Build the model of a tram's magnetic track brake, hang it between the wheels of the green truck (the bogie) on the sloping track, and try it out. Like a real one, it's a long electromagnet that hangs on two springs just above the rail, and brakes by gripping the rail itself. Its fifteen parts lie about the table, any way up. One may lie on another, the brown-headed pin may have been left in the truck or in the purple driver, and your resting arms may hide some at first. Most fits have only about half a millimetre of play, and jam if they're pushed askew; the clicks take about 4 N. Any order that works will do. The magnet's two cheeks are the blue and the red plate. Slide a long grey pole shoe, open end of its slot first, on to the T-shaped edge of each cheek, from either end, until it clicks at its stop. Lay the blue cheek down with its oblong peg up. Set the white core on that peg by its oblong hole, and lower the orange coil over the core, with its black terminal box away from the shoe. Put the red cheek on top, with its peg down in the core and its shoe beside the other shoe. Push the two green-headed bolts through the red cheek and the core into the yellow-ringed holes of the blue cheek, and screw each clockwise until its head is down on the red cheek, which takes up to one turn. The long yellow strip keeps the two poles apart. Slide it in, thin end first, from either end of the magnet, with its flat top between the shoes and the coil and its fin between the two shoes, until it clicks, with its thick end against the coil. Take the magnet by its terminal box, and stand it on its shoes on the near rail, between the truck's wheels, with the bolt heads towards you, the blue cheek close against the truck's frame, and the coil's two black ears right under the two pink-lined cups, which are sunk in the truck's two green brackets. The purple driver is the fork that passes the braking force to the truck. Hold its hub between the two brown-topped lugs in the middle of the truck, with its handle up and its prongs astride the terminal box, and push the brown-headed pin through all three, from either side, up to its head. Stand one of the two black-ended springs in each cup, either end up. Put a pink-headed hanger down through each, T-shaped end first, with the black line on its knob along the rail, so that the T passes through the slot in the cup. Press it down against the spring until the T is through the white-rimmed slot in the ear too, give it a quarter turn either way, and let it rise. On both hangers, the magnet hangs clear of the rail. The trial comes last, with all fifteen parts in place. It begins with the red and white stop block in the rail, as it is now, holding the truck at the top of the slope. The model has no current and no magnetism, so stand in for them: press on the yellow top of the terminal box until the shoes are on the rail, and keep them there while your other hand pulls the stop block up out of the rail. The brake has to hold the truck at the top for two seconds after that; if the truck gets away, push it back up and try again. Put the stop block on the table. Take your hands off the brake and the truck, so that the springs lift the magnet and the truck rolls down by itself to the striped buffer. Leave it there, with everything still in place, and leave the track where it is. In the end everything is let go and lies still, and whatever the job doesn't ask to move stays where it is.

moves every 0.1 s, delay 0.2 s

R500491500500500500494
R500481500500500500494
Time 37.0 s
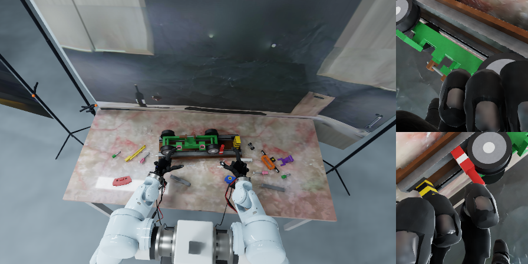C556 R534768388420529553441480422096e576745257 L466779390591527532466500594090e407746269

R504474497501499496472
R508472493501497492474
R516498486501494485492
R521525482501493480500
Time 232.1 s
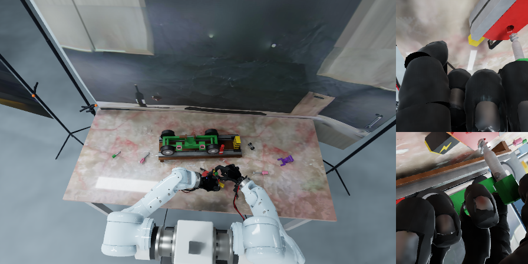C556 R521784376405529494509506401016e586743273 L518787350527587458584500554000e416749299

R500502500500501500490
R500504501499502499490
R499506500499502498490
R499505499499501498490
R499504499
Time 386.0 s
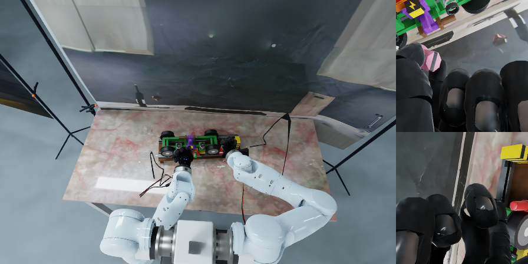C556 R546752400551575542561503421036e610704308 L481742385518586548477457587016e438754277

R518496494 L484498531486508523490
R499503497501497498500 L484498531486507523490
R485509498502495497500 L484498531486507524490
R470519496501493496500 L486499530486508524490
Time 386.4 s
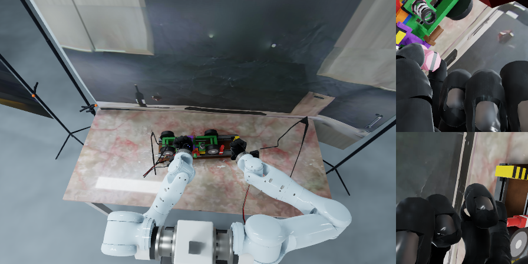C556 R555751397551575543562503421036e614699300 L476742396490596527503473596016e442752299

R464523496502492495500 L485500530486508524490
R457527495503489495500 L487502526488506520490
R456530495503489494500 L489504521490505517490
R454531495503489494500 L494510512494503510490
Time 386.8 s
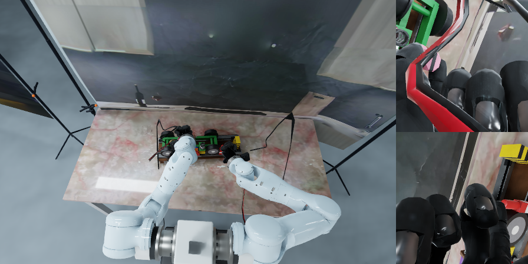C556 R542757397551569552570502429036e610706306 L470743408458590512521497598016e446746316

R454530495504489493500 L497514505498500504490
R455531495503489493500 L498510501
R455531495503489493500e472525513 L498505500
R456530496504489493500e471524512
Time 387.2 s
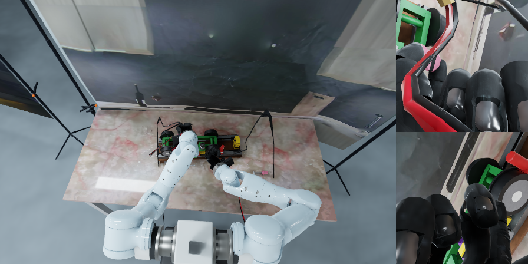C556 R523768397547560564581499441036e601716314 L468747412448585508524506597016e446743321

R456531495503489494500
R456530496503489493500
R455529497504489493500
R462525497503490494500
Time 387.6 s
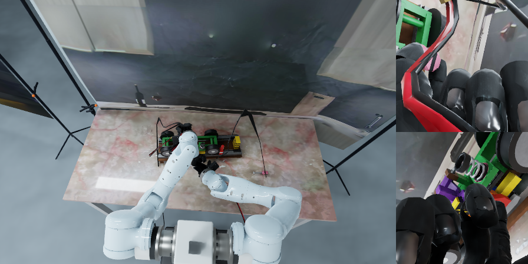C556 R504779396541552575589495455036e589725320 L468748413447585507524506597016e446743321

R470522498502492495500
R479515500502495496500
R485511499502496497500 Le494499503
R493505500501498498500 Le494499503
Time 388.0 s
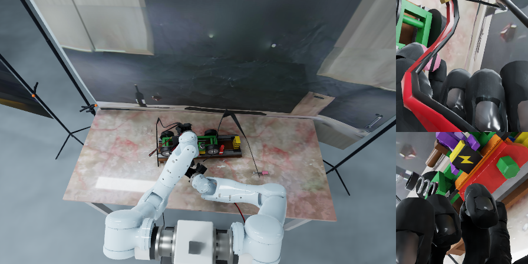C556 R488788395535545582594489466036e578729325 L468748412447585507524506597016e445743321

R499502500 L499498500
hold
hold
L501499500500499499490
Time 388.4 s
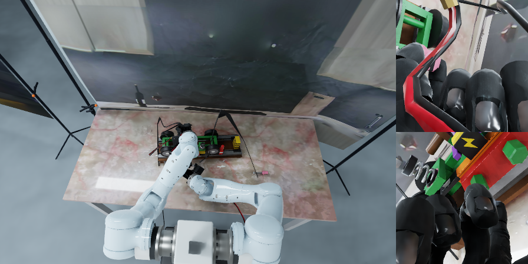C556 R485790395534544583594488468036e574730326 L468748412447585507524507597016e444743322

L501500500501498498490
L501501501502497497490
L501501501502497498490
L501504500
L501506500
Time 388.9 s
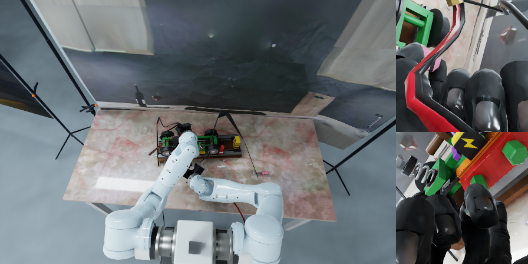C556 R486790395534544583594488468036e574730326 L468748413449586507520504598016e444743321

L500507500
L499507500
L500508499
L499508500
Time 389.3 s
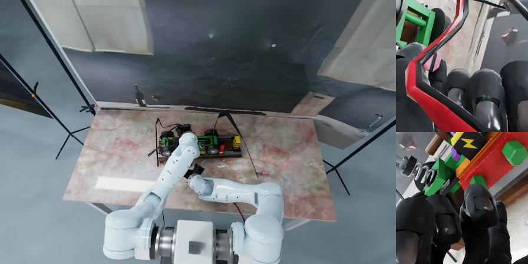C556 R486790395534544583594488468036e574730326 L468750413450586507520503598016e444744321

L499507500
L499507500
L500508500
L500507500e503503495
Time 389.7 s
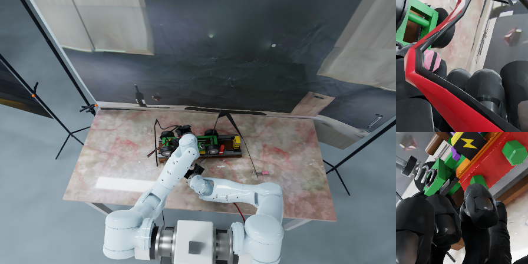C556 R486790395534544583594488468036e574730326 L468753413450586507520503598016e443744320

L500507500e503503495
L501508499
L500507499
L499507500
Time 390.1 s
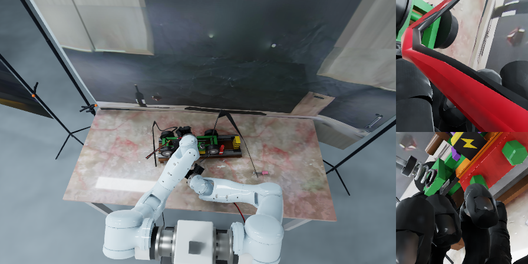C556 R486790395534544583594488468036e574730326 L468756413449586507520503598016e443745319

L499508500
L499507500
L500507500
L500507500
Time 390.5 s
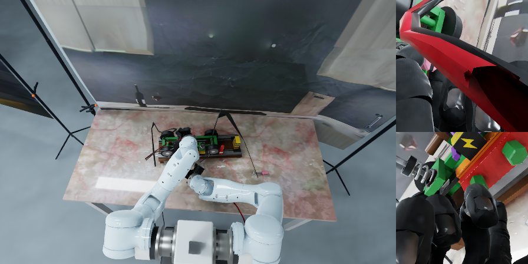C556 R486790395534544583594488468036e574730326 L468758413450586507520503598016e442745318

L500505499
L499505499
L499507500
L499505500
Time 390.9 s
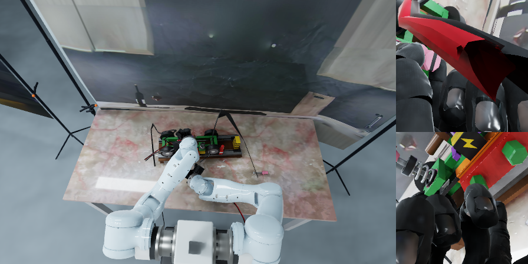C556 R486790395534544583594488468036e574730326 L468760412450586507520504598016e441746317

L500505500
L500507500
L500506500e503502496
L499509499e503502495
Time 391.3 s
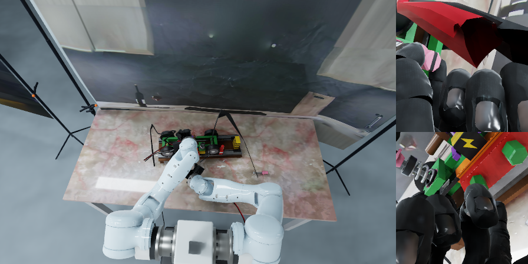C556 R486790395534544583594488468036e574730326 L468762413450586508520503598015e441746317

L500512498
L500500500500500500490
L500500500
hold
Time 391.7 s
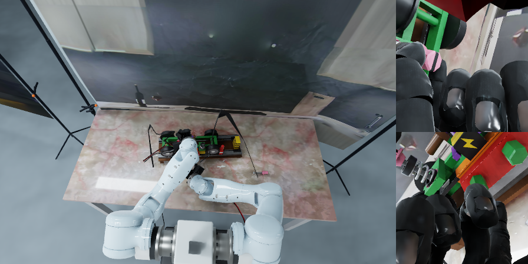C556 R486790395534544583594488468036e574730326 L468762413450586509520501598015e441746316

hold
L500500500
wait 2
L499501499
hold
L500501498
L501501498
L501501499
L502501500
L502501501
L501501501
L500501502
L499501501
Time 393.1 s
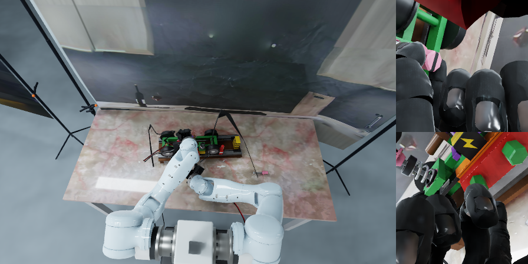C556 R486790395534544583594488468036e574730326 L468762413449586508520502598015e442746316

L498501500
hold
L498500499
L499500499
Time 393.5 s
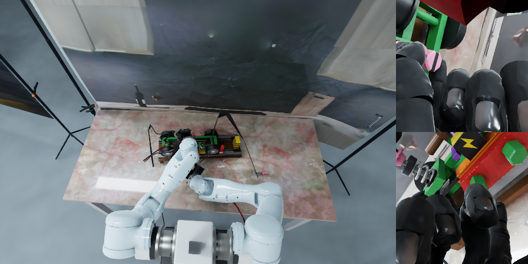C556 R486790395534544583594488468036e574730326 L468762414449586508520502598015e442746316

L501499499
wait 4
L501499499502501499490
L501500498503501498490
L500501498503501498490
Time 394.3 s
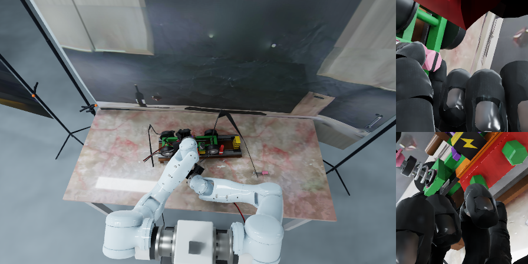C556 R486790395534544583594488468036e574730326 L468762413450586509520502598015e441746316

L501501498503502499490
L501503499502502499490
L501506499
L501508499
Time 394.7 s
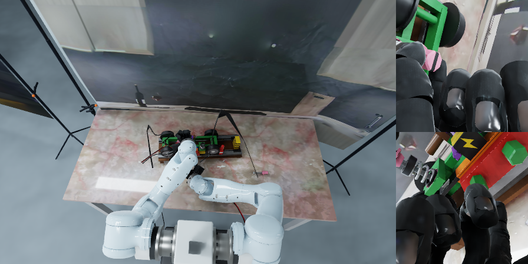C556 R486790395534544583594488468036e574730326 L468762413451586513522497598015e439747314

L500500500
L500500500500500500490
hold
hold
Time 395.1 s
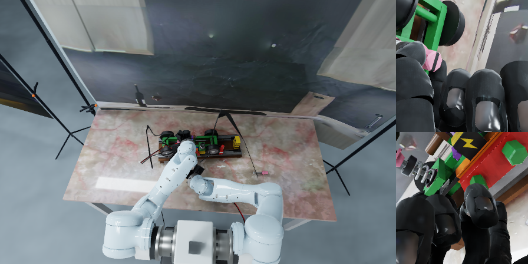C556 R486790395534544583594488468036e574730326 L468762413452587514522496597015e438748314

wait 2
L499501500
L498501500
L499501500500498500490
L499501500500497500490
hold
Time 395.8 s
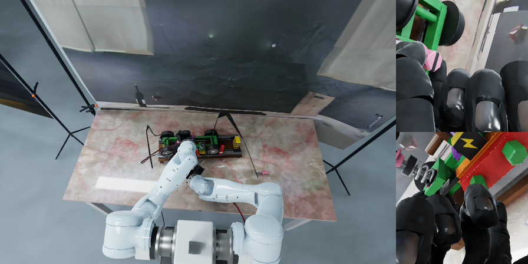C556 R486790395534544583594488468036e574730326 L468762413452587514521496598015e438748313

L500501500
L500501500
L501502500500501500490
L501502501500503500490
L500502501499504500490
L500501500499504500490
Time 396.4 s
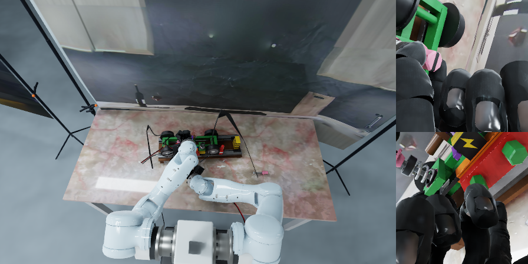C556 R486790395534544583594488468036e574730326 L468762413452586514520495598015e439748314

L500501500499503500490
L499501500
L499501499
L499502499500499500490
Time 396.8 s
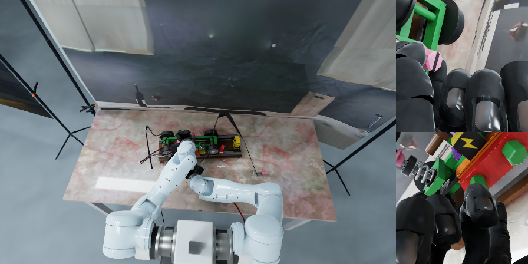C556 R486790395534544583594488468037e574730326 L468762413452587515524496597015e437748313

L500502499500497500490
L500502499
L500502499
hold
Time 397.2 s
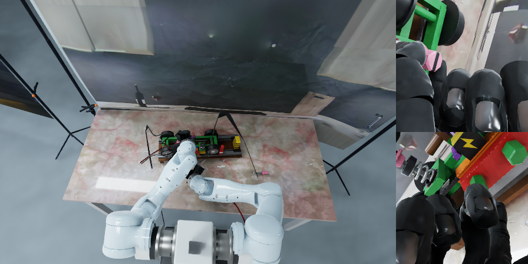C556 R486790395534544583594488468037e574730326 L468763413452587515522496597015e438748313

L500503499
L500500500
L500500500
hold
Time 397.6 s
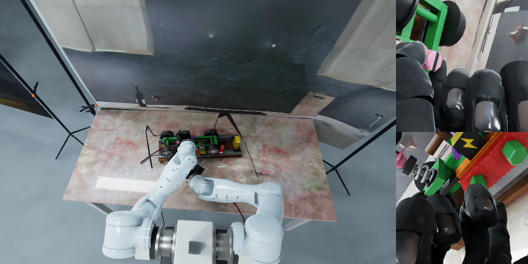C556 R486790395534544583594488468037e574730326 L468763413452587514522496598015e438748313

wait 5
L500500500
L500501501
L500503501
L500504501
L500503500
L499504500
L499504500
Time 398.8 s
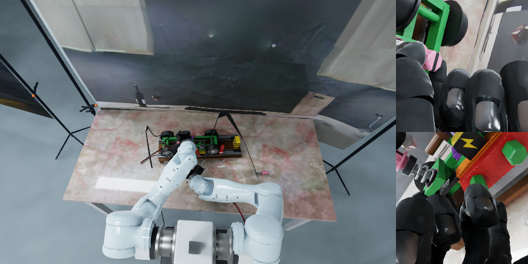C556 R486790395534544583594488468037e574730326 L468764413452587514522496598015e438748313

L499504500
L499504500
L499505500
L499505501
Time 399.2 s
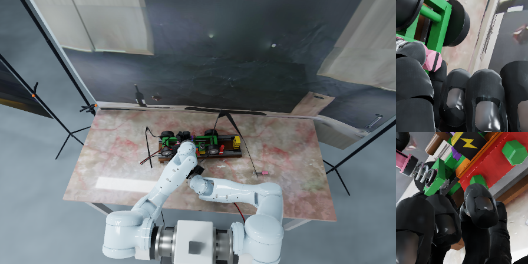C556 R486790395534544583594488468037e574730326 L468765413452587514522496597015e438748313

L499505501
L498505500
L498506500
L499507500
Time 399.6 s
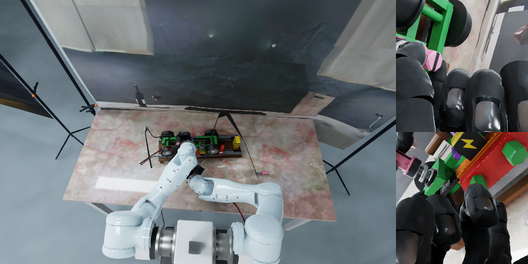C556 R486790395534544583594488468037e574730326 L468767413452587514522496597014e437748313

L499508499
L500500500
L500500500500500500490
hold
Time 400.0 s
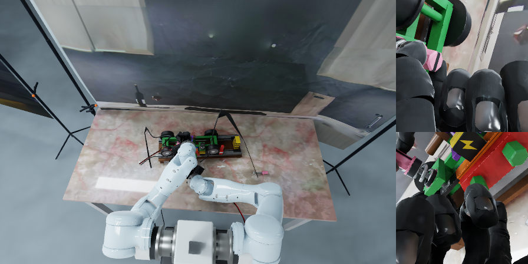C556 R486790395534544583594488468037e574730326 L468767413452587515522495597014e437748313

hold
hold
hold
hold
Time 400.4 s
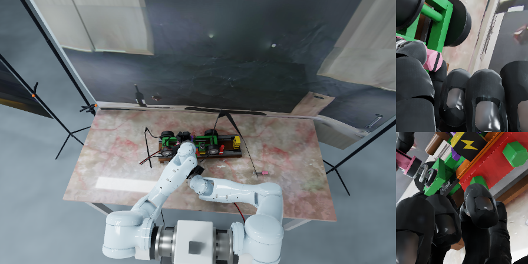C556 R486790395534544583594488468037e574730326 L468767413452587515522495598014e437748313

hold
L499501499500501500490
L499502499500502500490
L499503499
L500504499
L500505499
L500505500
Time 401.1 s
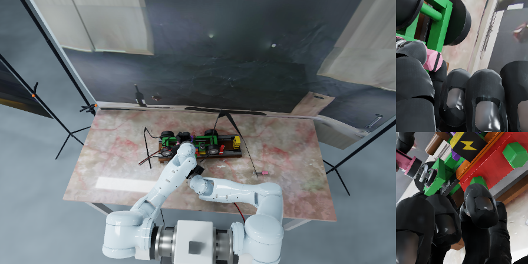C556 R486790395534544583594488468037e574730326 L468767413453587516523494597014e436748312

L499506500
L499506500
L499503499
L499503499
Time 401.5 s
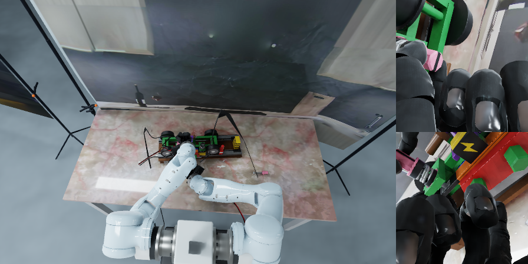C556 R486790395534544583594488468037e574730326 L468768414453587516523494597014e436748312

L499503499
L499503499
L499503499
L499503499
L499503499
L499503499
L499503499
L499503499
L499503498
L499503498500499500490
L499502498501497501490
L499502497502497501490
L500501497502496500490
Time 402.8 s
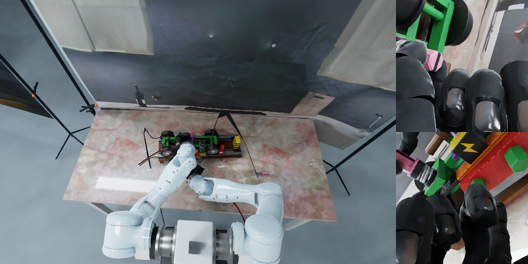C556 R486790395534544583594488468037e574730326 L468768413453587517522493597014e436748312

L500500497502496500490
L500500497503496501490
L500500497503496501490
L501501497502496500490
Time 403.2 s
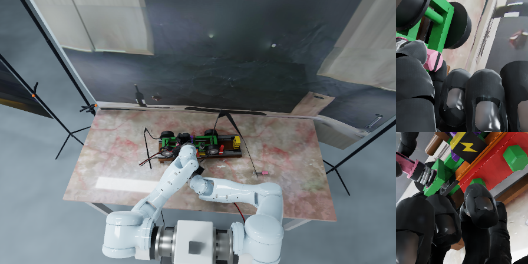C556 R486790395534544583594488468037e574730326 L467768413451586518517489598014e437749311

L501501498502497500490
L501501498
hold
hold
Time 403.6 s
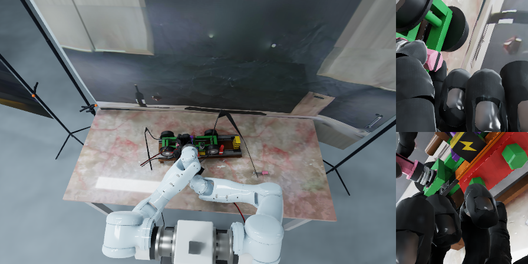C556 R486790395534544583594488468037e574730326 L467768412450585519513486598014e438749310

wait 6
L500500501500499500490
L500500501500498500490
L500500501500497500490
L500500502
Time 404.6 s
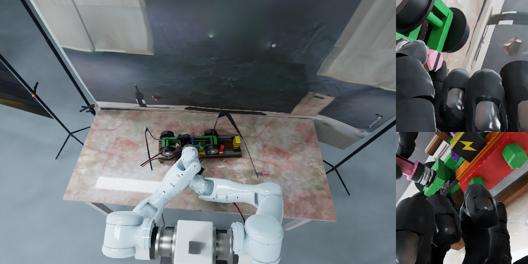C556 R486790395534544583594488468037e574730326 L467768412450585518512486598014e438749310

L500500502500498500490
L499500502500497500490
hold
hold
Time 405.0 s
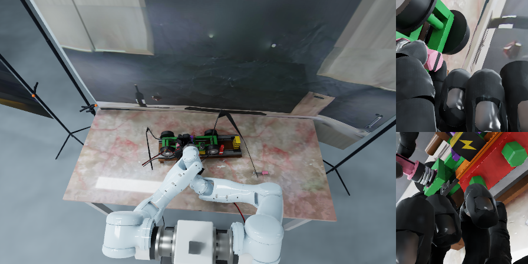C556 R486790395534544583594488468037e574730326 L467768412449585517509486599013e440749311

hold
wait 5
L500500500500502500490
L500500500500504500490
L499500500500504500490
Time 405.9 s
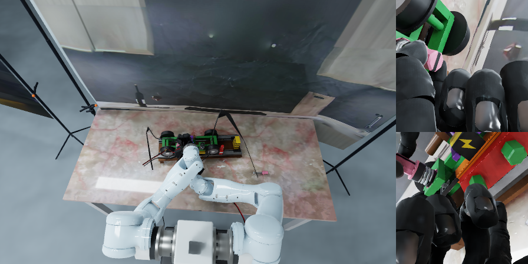C556 R486790395534544583594488468037e574730326 L467768412449585516508486599013e440749311

L499501500
hold
L499502500
L499502500
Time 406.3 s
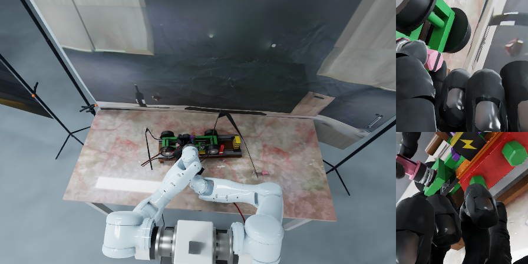C556 R486790395534544583594488468037e574730326 L467769412450585517511487598013e439749310

L499503500
hold
hold
hold
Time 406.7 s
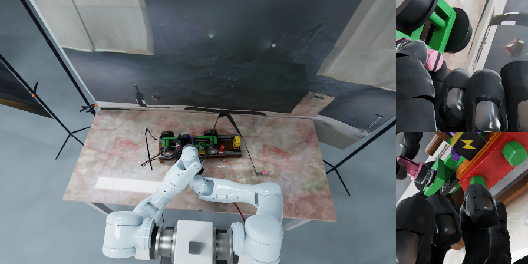C556 R486790395534544583594488468037e574730326 L467770412450585517511486598013e438749310

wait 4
L500500499
hold
L501500499500506500490
L501500499500512500490
L499499499499520500490
L499499499499525500490
L498498499499531500490
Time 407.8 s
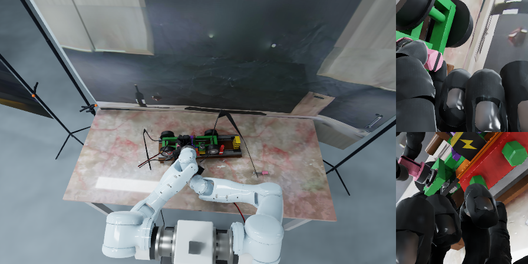C556 R486790395534544583594488468037e574730326 L468770412453585523524487596013e432749309

L498498499499535500490
L498498498499536500490
L498498499498537501490
L498499499498538501490
